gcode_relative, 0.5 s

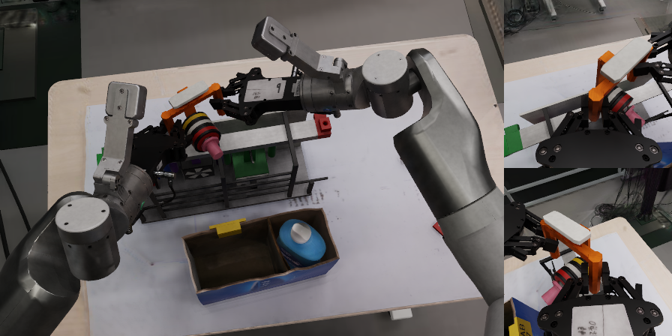R 572 -19 299, 25 90 -37, 94 -31 -13, 15. L 533 63 295, 78 -34 -53, -32 -94 14, 14. Camera 175 -16 1030, 35 -5 -93, -13 -99 0

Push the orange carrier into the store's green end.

T1 G91 G1 X-0.3 Y-0.9 Z1.0 A-0.4 B0.1 C0.0 S24.0
T2 G91 G1 X-0.2 Y0.1 Z-1.8 A0.1 B0.2 C0.0 S0.0
